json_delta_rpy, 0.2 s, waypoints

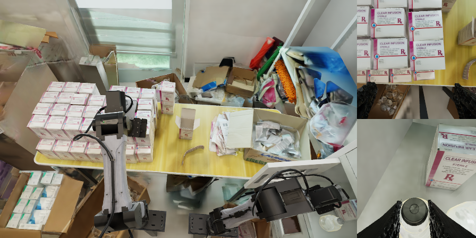R 132 -641 63, 23 -80 -55, -95 -30 5, 32. L 277 203 301, 47 2 -88, 1 -100 -2, 92. Camera -107 10 970, 55 2 -84, 7 -100 2

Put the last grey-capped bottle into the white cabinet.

{"right": {"position": {"x": 6.7, "y": -14.1, "z": 10.7}, "rotation": {"roll": -3.3, "pitch": -3.3, "yaw": -1.4}, "grip": 0.00}, "left": {"position": {"x": -0.2, "y": -0.1, "z": 0.1}, "rotation": {"roll": 0.0, "pitch": 0.1, "yaw": 0.0}}}
